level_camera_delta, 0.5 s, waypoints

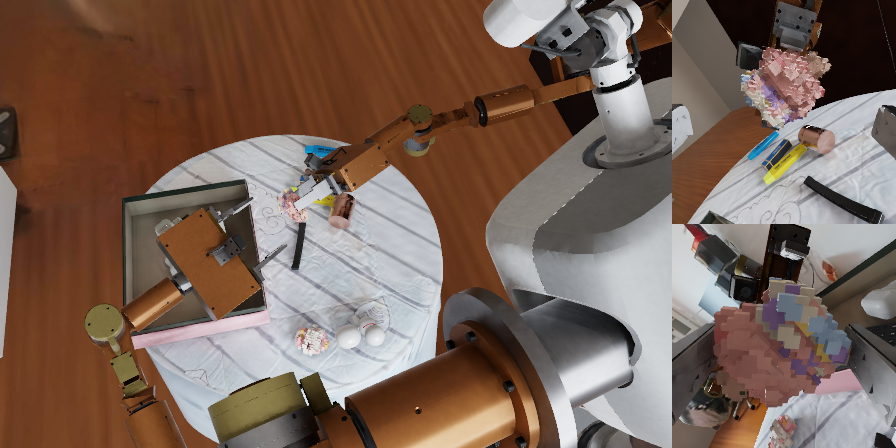R -64 839 618, -78 7 -63, -39 72 57, 56. L -115 843 572, 74 0 67, 59 49 -65, 84. Camera 1005, 0 83 57, 100 0 0

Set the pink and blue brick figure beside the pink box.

R498497507500502500460 L508498508500500500499
